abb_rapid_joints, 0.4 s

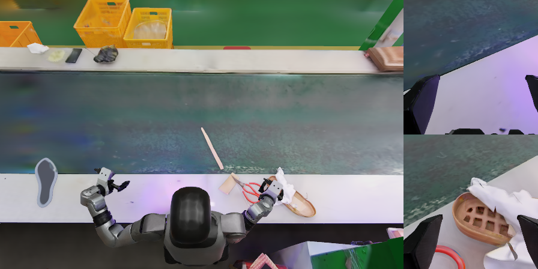R joints -9 -1 -54 -42 -9 72 23, 215 -378 79, 72 -52 -47, -59 -81 -1, 72. L joints 4 58 51 1 -13 44 -83, 228 342 135, 69 -41 -59, -47 -88 7, 81. Camera -145 -22 1052, 56 -1 -83, 0 -100 1
T_ROB_R: MoveAbsJ [-9.2,-0.9,-53.5,-42.4,-9.3,72.0,23.2], vmax, fine, tool0;
T_ROB_R: g_MoveTo 71.5;
T_ROB_L: MoveAbsJ [4.1,58.5,50.9,0.9,-13.5,44.4,-82.5], vmax, fine, tool0;
T_ROB_L: g_MoveTo 81.4;

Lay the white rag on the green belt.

T_ROB_R: MoveAbsJ [-6.5,-3.3,-66.8,-38.1,-7.6,70.0,25.5], vmax, fine, tool0;
T_ROB_R: g_MoveTo 81.1;
